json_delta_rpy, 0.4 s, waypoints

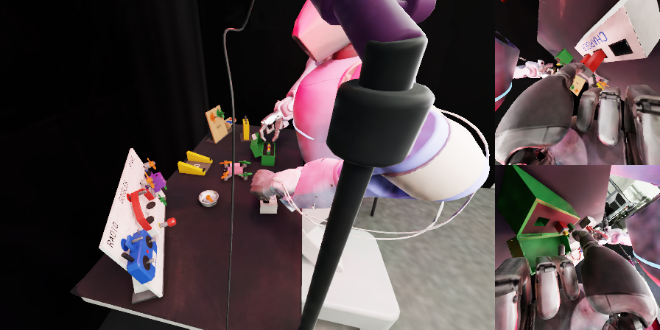R 271 -167 98, -2 64 -76, -100 -3 0, 30, tips -52 -69 199, -48 -107 199, -28 -75 101, -8 -76 93, 11 -84 84. L 260 175 84, -4 -65 -76, 99 4 -9, 15, tips -44 84 192, -44 106 191, -28 79 96, -7 80 91, 13 87 82. Camera 236 816 597, 12 -82 -55, -99 -15 0

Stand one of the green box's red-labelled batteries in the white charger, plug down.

{"right": {"position": {"x": -0.2, "y": 0.1, "z": 0.0}, "rotation": {"roll": 0.0, "pitch": 0.1, "yaw": 0.0}, "grip": 0.34, "thumb": {"thumb_x": 0.3, "thumb_y": -0.6, "thumb_z": -0.2}, "index": {"index_x": 0.3, "index_y": 0.7, "index_z": -0.2}, "middle": {"middle_x": 0.0, "middle_y": 0.1, "middle_z": 0.1}}, "left": {"position": {"x": 0.0, "y": 0.1, "z": -6.7}, "grip": 0.06, "thumb": {"thumb_x": -0.1, "thumb_y": -0.2, "thumb_z": 0.1}, "index": {"index_x": 0.0, "index_y": 0.2, "index_z": 0.1}}}
